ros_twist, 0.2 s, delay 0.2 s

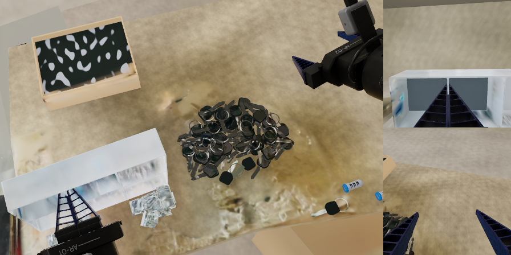R 538 -313 125, 78 23 -58, 27 -96 -1, 103. L 386 172 181, 95 9 30, 10 -99 -2, 2. Camera 158 36 854, 36 -10 -93, -27 -96 0

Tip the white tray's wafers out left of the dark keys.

right_twist: {linear: {x: 0.000, y: 0.000, z: 0.000}, angular: {x: 0.00, y: 0.00, z: 0.00}}
right_gripper: {position: 0.103}
left_twist: {linear: {x: 0.128, y: 0.009, z: -0.008}, angular: {x: -0.07, y: 0.74, z: -0.01}}
left_gripper: {position: 0.000}
